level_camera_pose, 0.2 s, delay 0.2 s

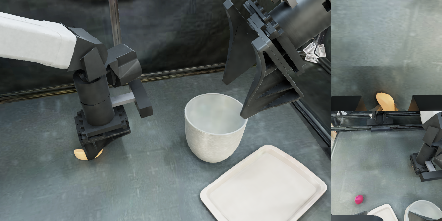R 104 283 356, -74 66 -13, -17 -1 98, 74. L -166 524 461, 6 100 2, 32 0 -95, 21. Camera 537, 0 66 75, 100 0 0
R526571339426566487483499598074 L459631365506600502532500405021

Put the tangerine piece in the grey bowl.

R532568340426566487483499598074 L460620365517598505532499405017
